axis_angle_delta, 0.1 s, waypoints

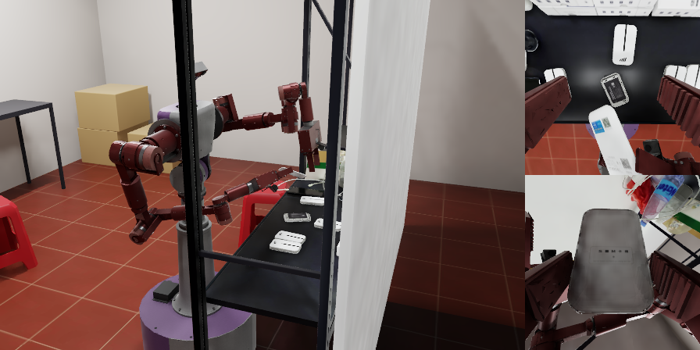R 443 -32 198, 66 72 20, -56 65 -51, 62. L 553 -20 238, 18 0 -98, 0 -100 0, 73. Camera 938 -1681 816, -32 88 -34, 94 34 0

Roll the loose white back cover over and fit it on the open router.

right position: 0.0 -4.0 -1.7; rotation: 0.82 0.54 -0.16 24.4; gripper: 5.6
left position: 0.1 0.0 -0.4; rotation: -0.07 0.99 0.15 0.3; gripper: 7.3
